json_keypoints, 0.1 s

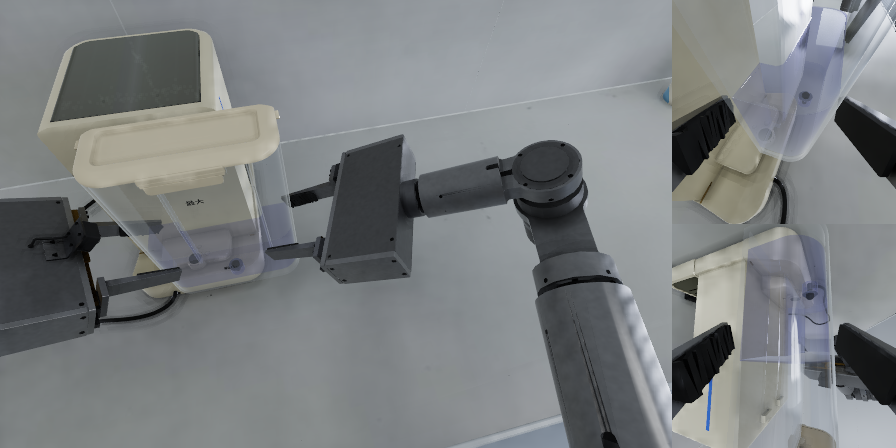R 564 5 146, 13 86 -50, -99 15 0, 76. L 529 163 141, 44 -74 -51, -86 -52 1, 74. Camera 298 -60 545, 56 0 -83, 0 -100 0
{"right": {"points": [548.0, -97.5, 205.9, 611.0, -1.8, 146.4, 516.6, 12.7, 146.3]}, "left": {"points": [476.1, 251.9, 202.1, 489.0, 138.8, 141.7, 569.8, 187.7, 141.2]}}

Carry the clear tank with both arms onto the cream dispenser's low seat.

{"right": {"points": [546.0, -85.1, 205.1, 606.1, 11.2, 145.4, 516.8, 24.6, 145.6]}, "left": {"points": [473.8, 264.7, 202.0, 488.9, 152.7, 141.5, 565.7, 199.3, 141.0]}}
